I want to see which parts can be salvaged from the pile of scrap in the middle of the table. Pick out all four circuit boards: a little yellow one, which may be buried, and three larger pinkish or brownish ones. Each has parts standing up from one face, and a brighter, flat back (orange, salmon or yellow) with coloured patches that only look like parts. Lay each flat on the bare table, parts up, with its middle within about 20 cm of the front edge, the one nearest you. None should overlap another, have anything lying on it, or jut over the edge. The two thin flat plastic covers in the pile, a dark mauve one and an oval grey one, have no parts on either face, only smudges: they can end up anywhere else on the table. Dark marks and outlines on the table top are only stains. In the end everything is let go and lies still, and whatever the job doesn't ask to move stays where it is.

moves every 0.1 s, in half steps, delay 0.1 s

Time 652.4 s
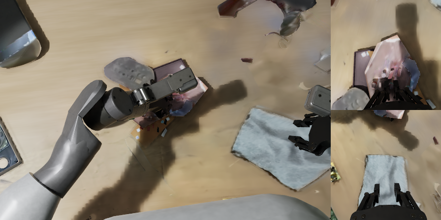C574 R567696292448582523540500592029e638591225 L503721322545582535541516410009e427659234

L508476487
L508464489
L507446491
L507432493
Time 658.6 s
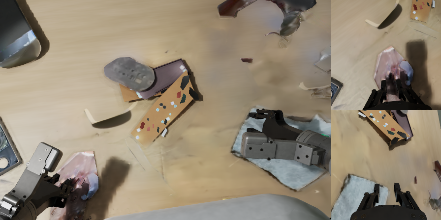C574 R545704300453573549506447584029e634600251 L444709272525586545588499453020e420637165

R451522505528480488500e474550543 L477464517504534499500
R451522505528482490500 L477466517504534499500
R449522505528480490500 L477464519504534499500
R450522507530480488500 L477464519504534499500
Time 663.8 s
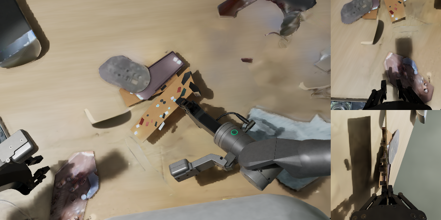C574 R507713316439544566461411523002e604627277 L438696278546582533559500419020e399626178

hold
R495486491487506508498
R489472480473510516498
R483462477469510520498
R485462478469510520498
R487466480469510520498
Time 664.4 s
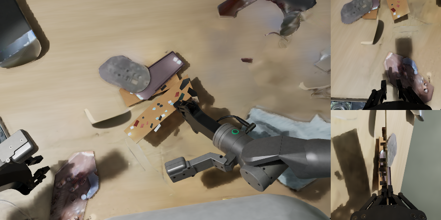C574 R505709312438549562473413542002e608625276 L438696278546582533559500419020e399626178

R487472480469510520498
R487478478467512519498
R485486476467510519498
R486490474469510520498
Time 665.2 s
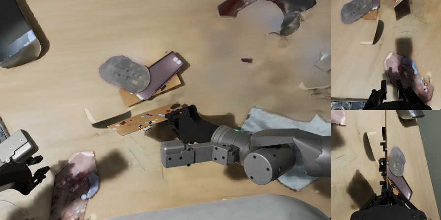C574 R500702302432557546504439579002e615623270 L438696278546582533559500419020e399626178

R486490474467510519498
R488490474467510519498e511510477
R487488476469510520498e512512475
R488492474467512519498
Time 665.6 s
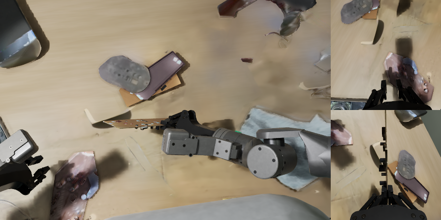C574 R497699298427557538517461590002e617624267 L438696278546582533559500419020e399626178

R486492474467512519498
R486492474467510519498
R488494474469510520498
R489498476467510515498
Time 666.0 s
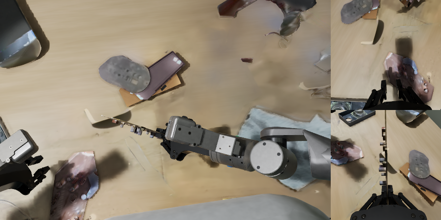C574 R494697292422554531529487595002e618626264 L438696278546582533559500419020e399626178

R490502474464510511498
R487502476464512509498
R486502474463510507498
R484504471463508505498
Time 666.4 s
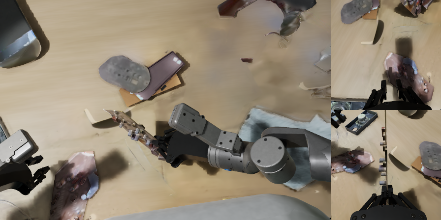C574 R492698288420556524537514592002e618627263 L438696278546582533559500419020e399626178

R483504475465510505498
R484508473463510505498e494522489
R486510474463510505498
R486512474463510505498
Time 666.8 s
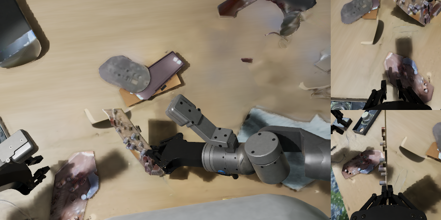C574 R490699282420559514543538582002e617630262 L438696278546582533559500419020e399626178

R486514474463510505498
R485516476463510505498
R485520476463510505498
R485522476463510505498
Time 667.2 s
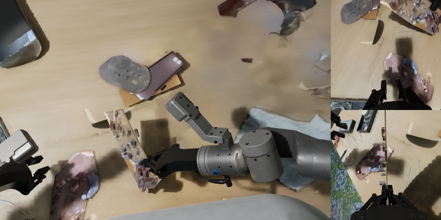C574 R487702277419559504547560565002e615633261 L438696278546582533559500419020e399626178

R486524474461510502498
R486528474461510502498
R485528476463510505498
R485530476463510505498
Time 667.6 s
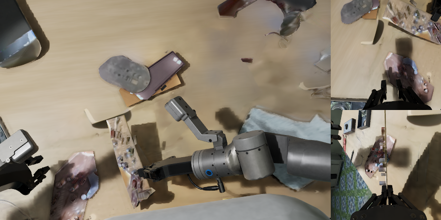C574 R484707272418557494550576542002e612638260 L438696278546582533559500419020e399626178

R486532474463510505498e481532481
R487532476463510505498e481532479
R489530478465510503498
R492520487478508501498
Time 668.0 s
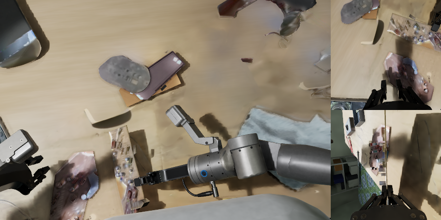C574 R482713267416552486550585517002e608643258 L438696278546582533559500419020e399626178

R495516493490504501498
R496518497
R496518497
R497516493
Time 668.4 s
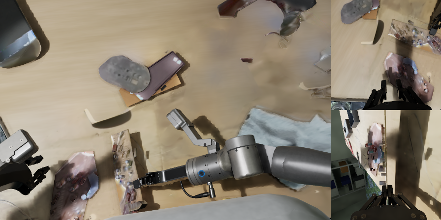C574 R481717267415551484550586510002e606645257 L438696278546582533559500419020e399626178

R497514493
R497514493
R497514495
R499508496
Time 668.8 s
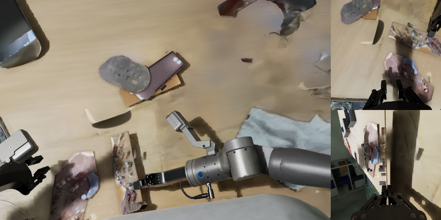C574 R481720266415551484550586510002e605646257 L438696278546582533559500419020e399626178

R499502496
R499500496
R499500496
R499500496
hold
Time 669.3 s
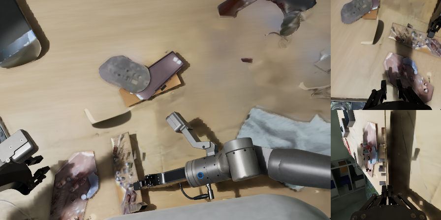C574 R481721266415551484550586510002e604646257 L438696278546582533559500419020e399626178

hold
hold
hold
R502502500499500492514 L521506519499500504510
R504504501503500482512 L543512541497500506510
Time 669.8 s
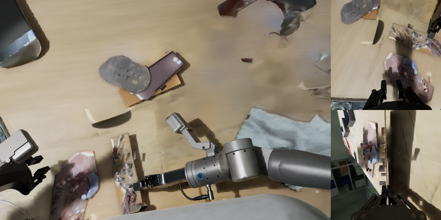C574 R481721265416552484551586510003e604646257 L438696278545583533560500420021e399627179

R502500502505500479509 L553508550495502505507
R499496506505500479513 L553508552495502507511
R497496506505500479512 L553510554497502508511
R495494507505500481508 L553508554497502508507
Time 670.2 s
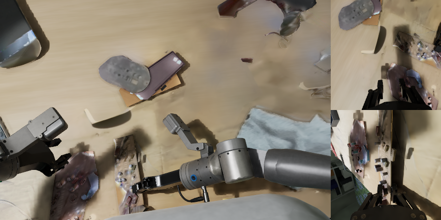C574 R482723265426565485564576511021e604646258 L448699287541586530560499420035e396633193

R493494505505500481514 L553508554497502508511
R491496505505500479512 L556508557497502506510
R490494502505500479508 L557508555497500506507
R503496505504500488500 L555508553497500506512
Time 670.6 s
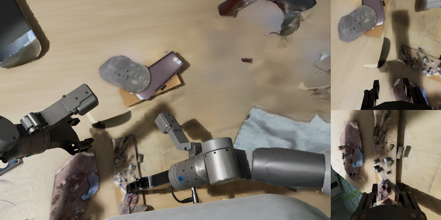C574 R482723265437577487576564513036e600647260 L458702297536590526560500420048e399642210

R513494506 L557508553495502505511
R525500508 L555510553495502507507
R527492508 L555510555497502508511
R529486510 L555510553495502507510
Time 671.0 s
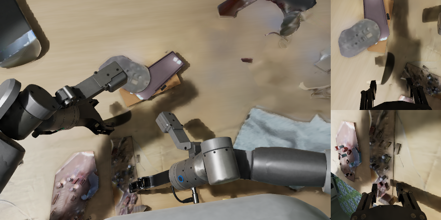C574 R484723265439579488578562513037e601646260 L468705307531592523560500420060e407648226

R527482512e526488490 L553510550495500507507
R528466518e530484490 L556510549493498507505
R531450521500500502500 L567514550491496507500e615542553
R531444525 L571512553491498505500e590516564
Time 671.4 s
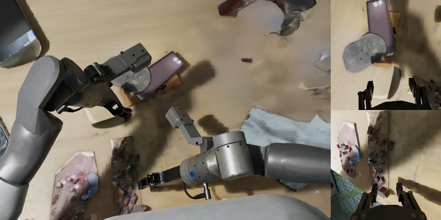C574 R490717267439578487577562513037e607643259 L476707318525595520559502419070e422656237

R538464544503504505496 L561508549493498505500
R544482557503504507500 L549510550493498509500
R553494562501504504500 L554510548493498509500
R534496543 L532502531495498507500
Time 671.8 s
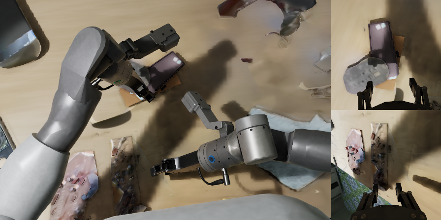C574 R497711275436576488575566512034e613637259 L488710328522596516559500419071e437656249

R534496541502504502500 L534504527495500505500
R541492549499504506500 L541510538493498509500
R555494567499506504500 L556508549495500509500
R534496543 L536504530
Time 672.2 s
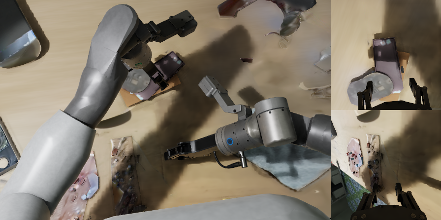C574 R504710283433573489572568510034e618632258 L495712335517598513560500420071e447653258

R534496543502504502492 L513500510
R541492549501504506492 Le491492509
R555494567501506504495 Le491494507
R534496541 L495498503
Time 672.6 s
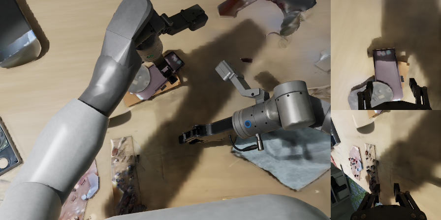C574 R512708292430570491570571508026e620629258 L499712337516598512559500420071e452650261

R534494543502504502500e505496493
R541490549501504506500e507496493 L504500499
R555494563501506506500
R535498537
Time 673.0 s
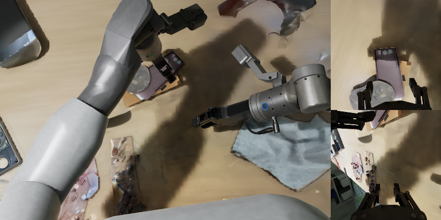C574 R519707300427567492567574507026e622628257 L498712338515598512559500420071e451650262

R534496541500504502500
R541492549499504504500
R550492562501506504500
R534494541
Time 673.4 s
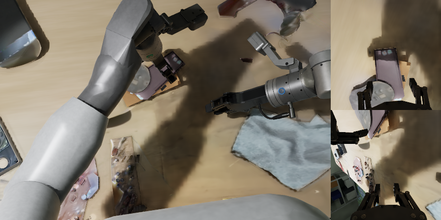C574 R526706309424565493565576504026e622626258 L499712338515598512559500419071e451650262

R527496534502502502500
R524494532
R523494534500504502500
R518492527
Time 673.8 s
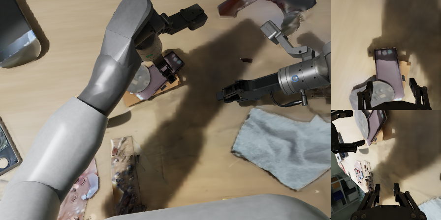C574 R532706315423563495563577504026e621626259 L498712338515598512559500419071e451650262

R517494521
R513496518502500502500
R510496518e500486512
R510496516e500484514
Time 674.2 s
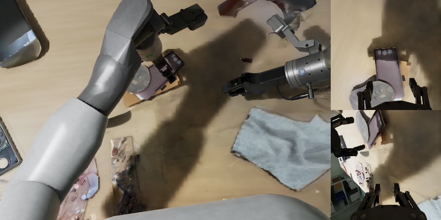C574 R534705318422562495562579503026e621626260 L498712338515598512559500419071e451650262

R514496516502502500500
R514498514
R511500510
R505498505
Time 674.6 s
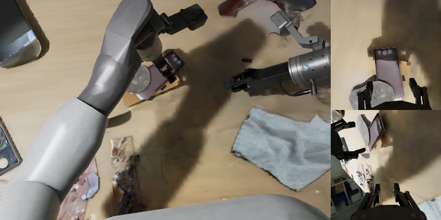C574 R536705321421561496561579503026e621624261 L498712338515598512559500419071e451649262

hold
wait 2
L503520508486498498500
L504538517477498495500
L503536519479496495500
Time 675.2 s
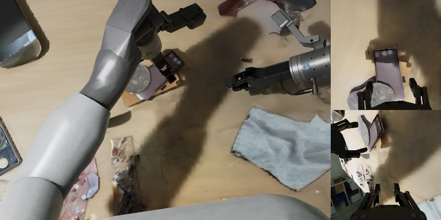C574 R537704321421561496561579503026e621624262 L498715339516598506560495420071e454647264

L502522510486496498500
L506518503494498499500e507474521
L508518501e498484512
L492522501
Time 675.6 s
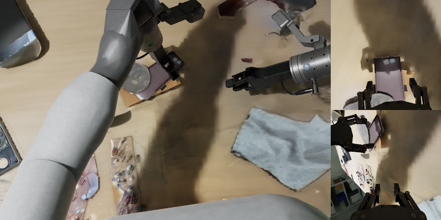C574 R537704321421562496561579503026e621624262 L500720341519598498561487422071e459641270

L498514498
L507512497
L508514497
L507510495
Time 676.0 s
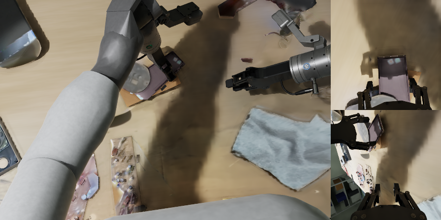C574 R537704321421562496561579503026e621624262 L499723341518598499561488422071e460640271

L507502497498502498490
L505502497500502498490e493494505
L504500499500500500493e493496505
L493500503
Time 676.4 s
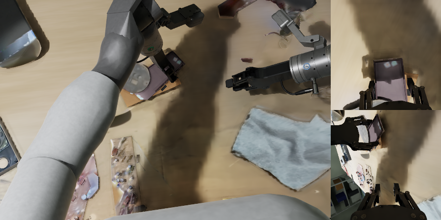C574 R537704321421562496561579503026e621624262 L500724340519598498561486422063e460640271

hold
L506500499
hold
L502500498500500500460
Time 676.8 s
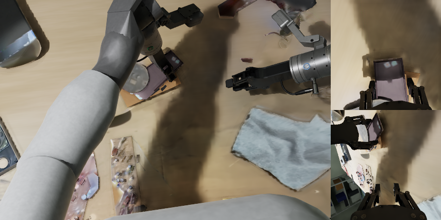C574 R537704321421562496561579503026e621624262 L499724340518598498561487422062e460639271

L500500500500500500460
L498500500500500500460
L498500500500500500460
L500500500500500500460
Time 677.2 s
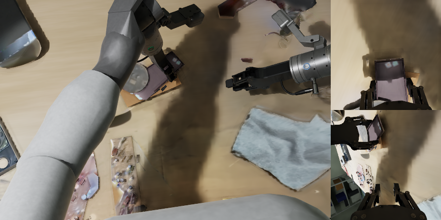C574 R537704321421562496561579503026e621624262 L500724340518598498561487421059e460639271

L500494500
L500486500
L500488502
L498494502
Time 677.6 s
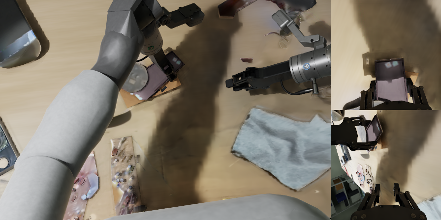C574 R537704321421562496561579503026e621624262 L500723340518598498561487422059e459639271

L498498502
hold
hold
hold
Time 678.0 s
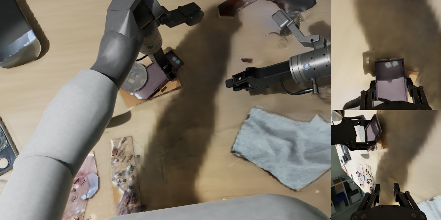C574 R537704321421562496561579503026e621624262 L499722340518598498561487422059e458639271

hold
L481498503500506500490
L461496506500512500490
L442498510502512502490
L442498510502512502490
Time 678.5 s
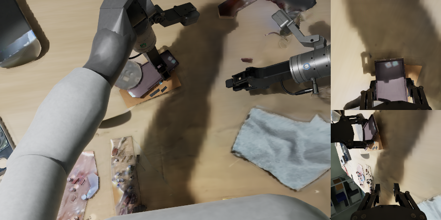C574 R537704321421562496561579503026e621624262 L495722341518598497556487418059e455639272

L440500509502514502490
L436502511501516504490e458480512
L436504509501516504490e458478512
L431504512503514508490
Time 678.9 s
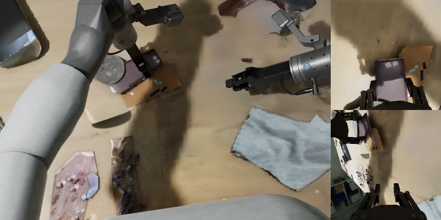C574 R537704321421562496561579503026e621624262 L484722343518598496547488412059e448637273

L455504505501508504490
L467506503502508502490
L469508504502508502490
L469508504501506504490
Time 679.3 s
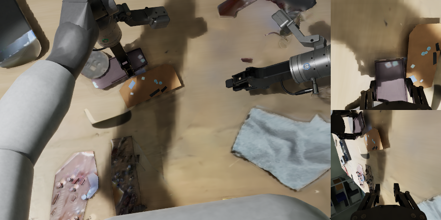C574 R537704321421562496561579503026e621624262 L476723344515599496540491409059e444635274

L475508502e485488506
L484504502502502502490e485488506
L481508503503502507490
L494512499503500505490
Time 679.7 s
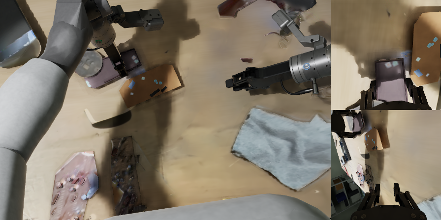C574 R537704321421562496561579503026e621624262 L472724345512599497538493408059e442634274

L500516498503500505490
L499520496503500505490
L499516496
L501510494
